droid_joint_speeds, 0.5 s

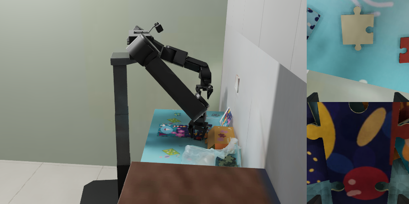R joints -44 23 94 -84 -50 -7 67, 438 -68 18, -1 0 -100, 90 -43 -1, 61. L joints 54 -44 -71 65 40 -60 -56, 562 320 124, 0 -1 -100, -99 -11 0, 59. Torso joints 20. Base. Camera 55 -1615 811, 7 94 -34, 100 -8 0

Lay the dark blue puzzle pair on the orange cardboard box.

[0.01, -0.01, 0.01, 0.03, 0.01, 0.02, -0.02, 0.44, 0.00, 0.00, 0.00, 0.00, 0.00, 0.00, 0.00, 0.40, 0.000, 0.000, 0.000, 0.000]
